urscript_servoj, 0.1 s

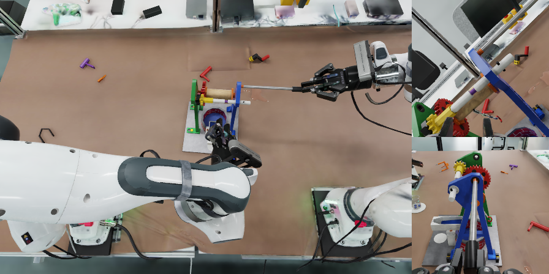R joints 22 -32 -17 -157 64 123 -116, 375 -297 324, 9 87 -49, 100 -10 1, 16. L joints -56 9 -34 -124 80 100 -88, 249 -14 302, 95 -3 -30, -23 -71 -66, 31. Camera -10 28 930, 33 2 -94, 0 -100 -3
servoj([0.3910, -0.5626, -0.2884, -2.7327, 1.1149, 2.1428, -2.0332]) # right
rq_move(206) # right
servoj([-0.9788, 0.1658, -0.5966, -2.1712, 1.3966, 1.7432, -1.5366]) # left
rq_move(163) # left

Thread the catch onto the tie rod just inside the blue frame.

servoj([0.3917, -0.5689, -0.2927, -2.7456, 1.1205, 2.1448, -2.0565]) # right
rq_move(254) # right
rq_move(165) # left
